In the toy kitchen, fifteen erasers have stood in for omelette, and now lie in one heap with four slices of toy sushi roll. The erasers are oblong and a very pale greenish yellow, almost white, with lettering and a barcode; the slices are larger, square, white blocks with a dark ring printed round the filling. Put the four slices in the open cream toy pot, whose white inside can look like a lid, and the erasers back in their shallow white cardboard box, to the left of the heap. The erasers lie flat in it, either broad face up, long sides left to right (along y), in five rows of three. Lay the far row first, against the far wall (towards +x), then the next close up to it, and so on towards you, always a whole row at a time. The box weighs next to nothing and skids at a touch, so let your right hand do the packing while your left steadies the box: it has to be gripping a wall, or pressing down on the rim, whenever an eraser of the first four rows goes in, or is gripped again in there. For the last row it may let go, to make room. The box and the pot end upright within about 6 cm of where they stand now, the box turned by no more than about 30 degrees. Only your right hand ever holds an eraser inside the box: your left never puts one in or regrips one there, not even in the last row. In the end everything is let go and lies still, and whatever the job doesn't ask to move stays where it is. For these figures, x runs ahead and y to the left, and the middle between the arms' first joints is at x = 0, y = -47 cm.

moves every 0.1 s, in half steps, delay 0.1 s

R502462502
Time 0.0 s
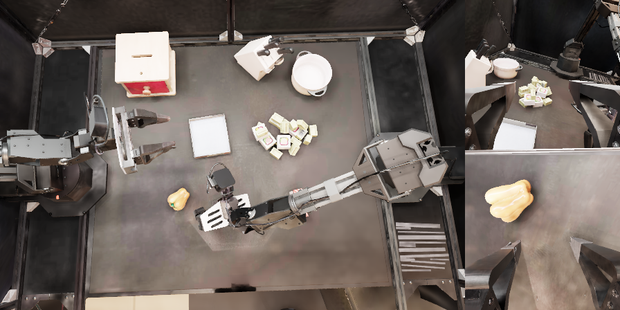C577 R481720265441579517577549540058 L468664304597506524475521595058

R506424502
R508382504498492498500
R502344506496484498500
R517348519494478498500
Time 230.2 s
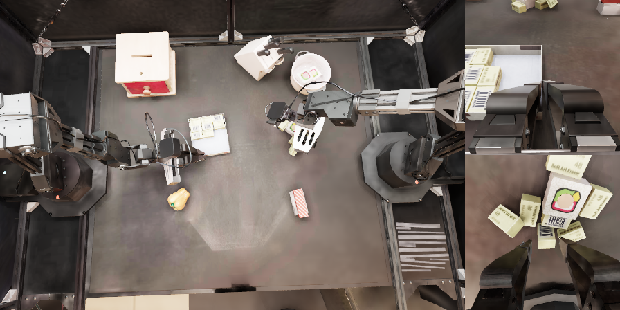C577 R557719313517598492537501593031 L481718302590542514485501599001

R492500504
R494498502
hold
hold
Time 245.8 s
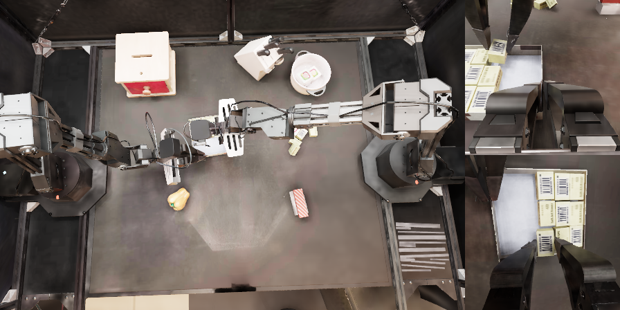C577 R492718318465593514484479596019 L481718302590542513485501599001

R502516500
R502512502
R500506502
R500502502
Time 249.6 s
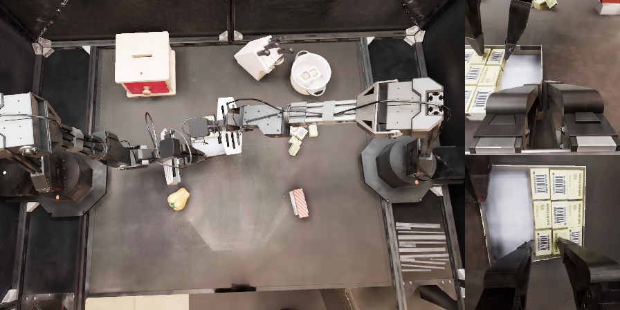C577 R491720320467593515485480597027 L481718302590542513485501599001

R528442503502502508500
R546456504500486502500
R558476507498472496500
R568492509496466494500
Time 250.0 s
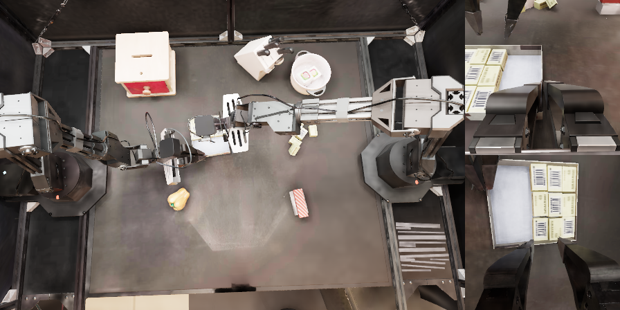C577 R496714320465593513480479596027 L481718302590542513485501599001

R568494511496466496500
R568494507496466496500
R568496505496466496500
R568496503496466498500
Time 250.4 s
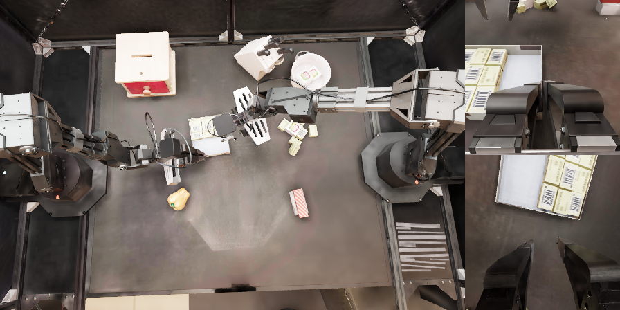C577 R506713322467594504457481588027 L481718302590542513485501599001

R570498503494466498500
R570500503494466498500
R570502503494464498500
R570502503492464500500
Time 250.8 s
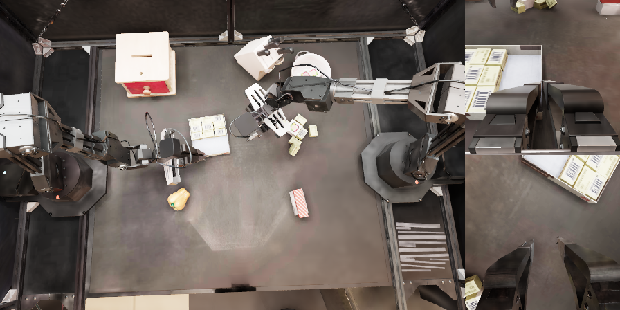C577 R517713324468595494436483575027 L481718302590542513485501599001

R572504501492466498500
R572504501490466498500
R572502499488466499500
R572506497486464499500
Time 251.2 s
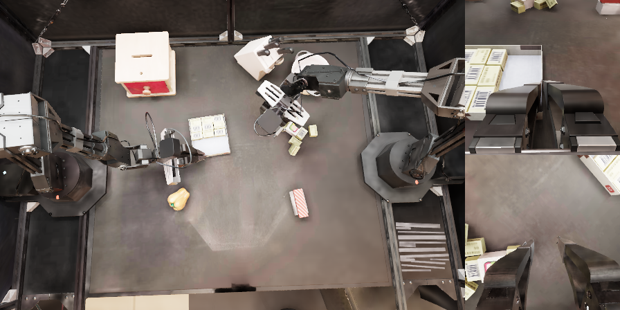C577 R528713325471594484420485558027 L481718302590542513485501599001

R572506497486464499500
R572506497484464499500
R572504495484464499500
R572504495482466499500
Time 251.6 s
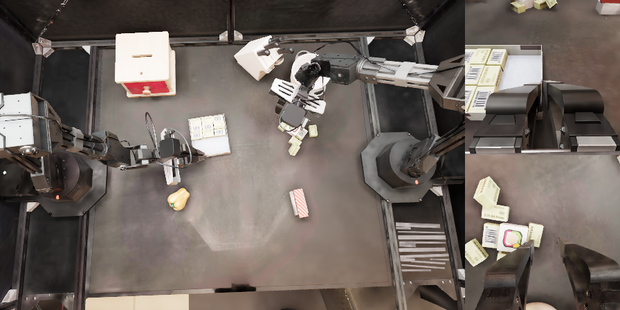C577 R539714327476593471408488538027 L481718302590542513485501599001

R572504493480464499500
R568504493480466497500
R560508491480472497500
R550510490482476495500
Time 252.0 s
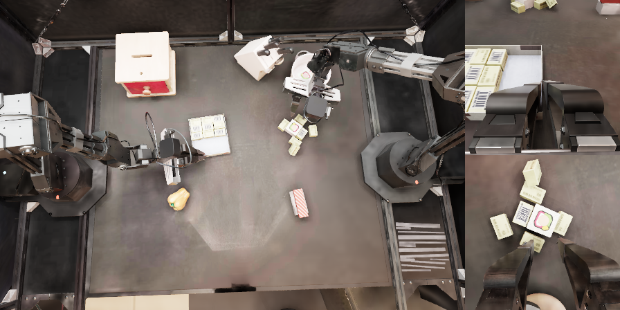C577 R550713328482589459402489518027 L481718302590542513485501599001

R532508491486484495500
R526506493488486497500
R524506493490486498500
R526504495490488498500
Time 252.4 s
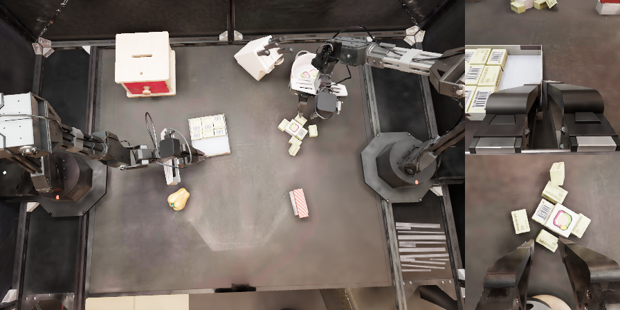C577 R556714328488587452401491508027 L481718302590542513485501599001

R524504495490488498500
R522504495490488498500
R522506495490488498500
R520504495490490498500
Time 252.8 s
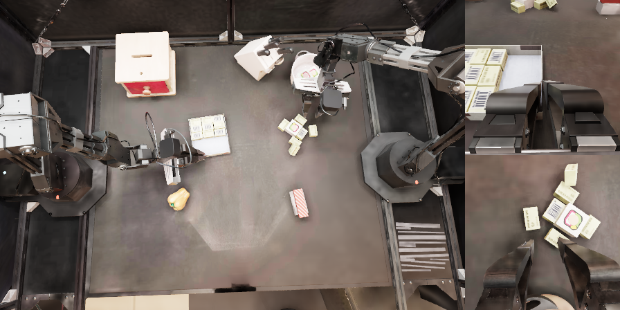C577 R559714328492585449400491501027 L481718302590542513485501599001

R516504493492494498500
R510504492492498498500
R506504490494498498500
R506504492
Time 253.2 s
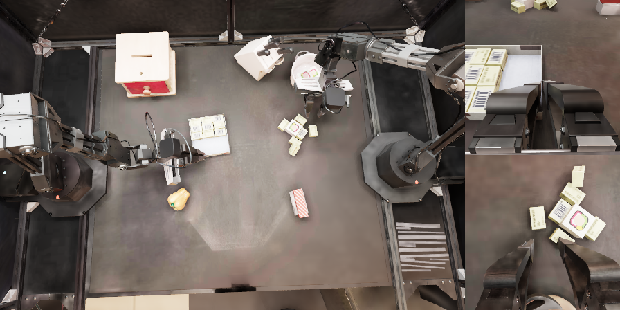C577 R560714329494584447400492499027 L481718302590542513485501599001

R504504492
R504504492
R504504492
R502502494
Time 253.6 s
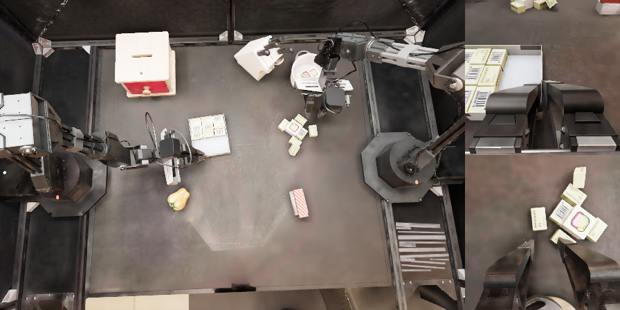C577 R561714328494584446400492498027 L481718302590542513485501599001

R502502496
R502500496
R502500496
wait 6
R503506486498498496495
R505510476494496494495
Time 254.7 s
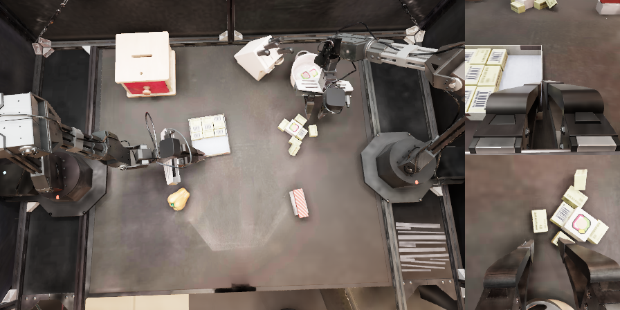C577 R561714327495583445400493498026 L481718302590542513485501599001

R503510476496496496500
R503510474496494496500
R501510476496494496500
R501508478496494494500
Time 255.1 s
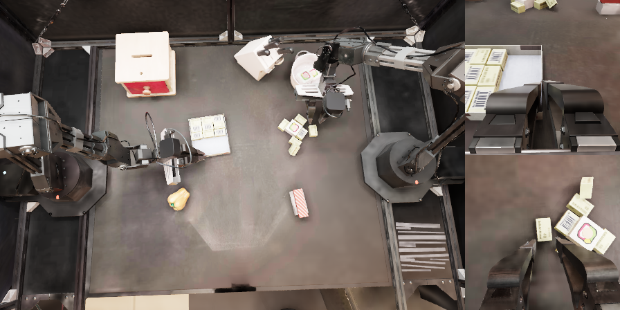C577 R562716324498582443400495496022 L481718302590542513485501599001

R501508478496494496500
R501510486496496496500
R498512492496498496500
R498514496
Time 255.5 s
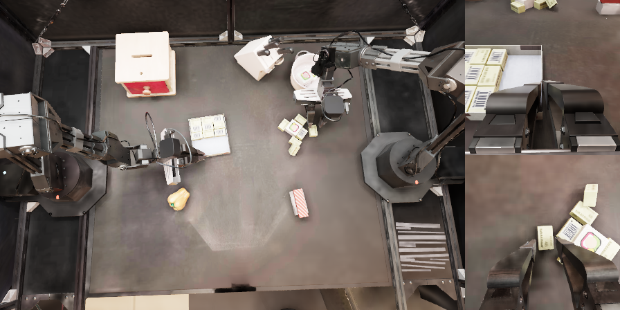C577 R562717321501581441400497494022 L481718302590542513485501599001

R496512498498498496500
R496508500
R496502500
R494500502
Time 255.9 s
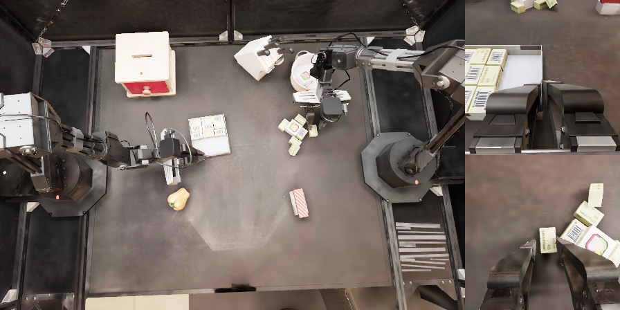C577 R563719321502579439400499495022 L481718302590542513485501599001

R494498502
R496500502
hold
hold
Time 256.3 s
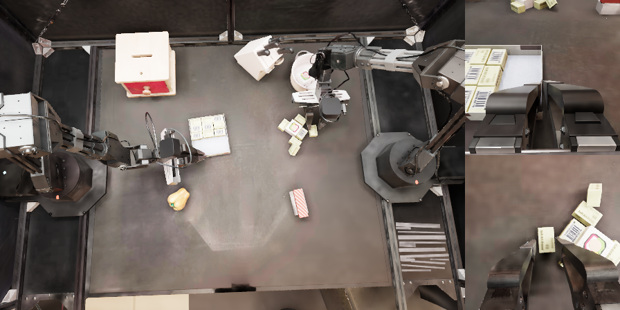C577 R562719321503580440400499494022 L481718302590542513485501599001

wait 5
R498500502
R496500504
R498504502
R500510500496500498500
R500512500
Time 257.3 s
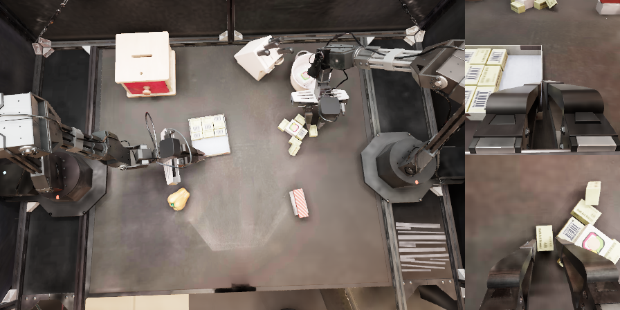C577 R562720321503580439400499494022 L481718302590542513485501599001

R500514500496500496500
R500508500
hold
hold
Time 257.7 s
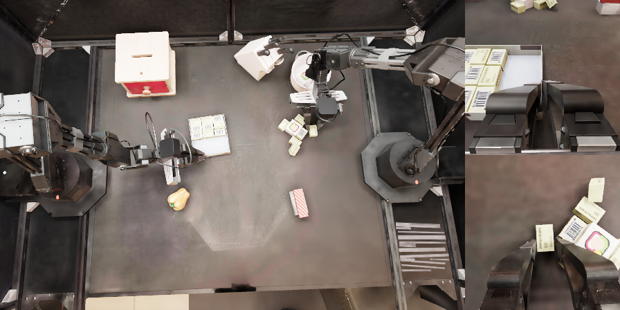C577 R562722321505578438400501494022 L481718302590542513485501599001

hold
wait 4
R500500500500500502488
R500500500500500502488
R500500500498500500491
